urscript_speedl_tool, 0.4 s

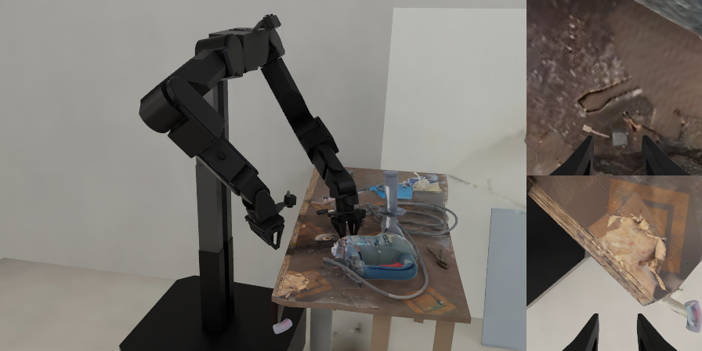R 27 660 1275, 29 94 19, 55 0 -84, 27. L 273 769 1515, 11 95 -30, -93 -1 -37, 33. Base. Camera 792, 0 34 94, 100 0 0

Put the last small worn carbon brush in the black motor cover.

speedl(in_tool([0.000, 0.000, 0.000, 0.00, 0.00, 0.00]), a=5) # right
rq_move(181) # right
speedl(in_tool([0.004, 0.003, 0.011, 0.00, -0.02, 0.01]), a=5) # left
rq_move(168) # left
set_base([0.000, 0.000, 0.000])
